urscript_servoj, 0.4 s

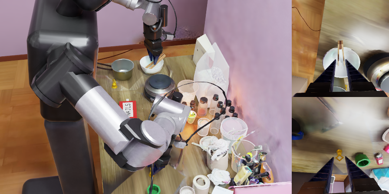R joints -52 -54 68 -105 -69 83 -43, 238 -211 35, -17 -5 -98, 28 -96 0, 39. L joints -32 74 -43 -87 73 66 49, 346 419 58, 8 3 -100, 34 -94 0, 33. Camera 104 -983 1110, 11 73 -67, 99 -14 0
servoj([-0.9071, -0.9430, 1.1939, -1.8365, -1.2036, 1.4416, -0.7520]) # right
rq_move(159) # right
servoj([-0.5615, 1.2960, -0.7550, -1.5260, 1.2819, 1.1553, 0.8555]) # left
rq_move(173) # left

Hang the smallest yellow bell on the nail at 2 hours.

servoj([-0.8950, -0.9314, 1.2049, -1.8140, -1.1883, 1.4235, -0.7626]) # right
rq_move(174) # right
rq_move(172) # left
